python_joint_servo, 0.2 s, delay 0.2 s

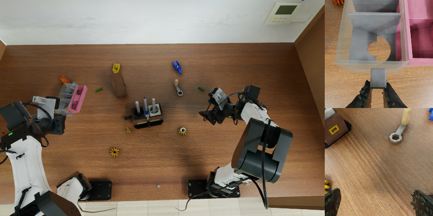R joints -24 93 48 -30 -51 -66, 324 -245 97, 45 65 -62, 79 -61 -7, 75. L joints 33 60 44 -42 25 32, 256 334 160, 63 -10 -77, -11 -99 3, 14. Camera -46 -36 878, 43 -2 -90, -2 -100 2
right.servo_j([-0.415, 1.627, 0.838, -0.521, -0.887, -1.158])
right.gripper.move(0.075)
left.servo_j([0.580, 1.055, 0.761, -0.729, 0.445, 0.565])
left.gripper.move(0.014)

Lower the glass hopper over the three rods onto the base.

right.servo_j([-0.553, 1.822, 1.088, -0.723, -0.816, -1.422])
right.gripper.move(0.082)
left.servo_j([0.542, 1.113, 0.972, -0.899, 0.604, 0.774])
left.gripper.move(0.000)
